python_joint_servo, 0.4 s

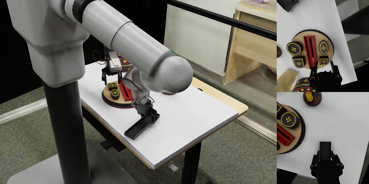R joints 37 65 -95 -119 89 18 -47, 258 -207 23, 32 11 -94, 27 -96 -2, 48. L joints -58 32 98 -110 13 56 -65, 265 69 67, -2 -2 -100, -91 41 1, 55. Camera -359 -932 783, 51 66 -55, 79 -61 0
right.servo_j([0.642, 1.129, -1.664, -2.070, 1.560, 0.308, -0.824])
right.gripper.move(0.048)
left.servo_j([-1.011, 0.565, 1.715, -1.918, 0.226, 0.970, -1.131])
left.gripper.move(0.055)

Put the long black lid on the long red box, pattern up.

right.servo_j([0.676, 1.297, -1.616, -2.191, 1.562, 0.231, -0.588])
right.gripper.move(0.004)
left.servo_j([-0.942, 0.656, 1.517, -1.825, -0.051, 0.798, -1.097])
left.gripper.move(0.066)
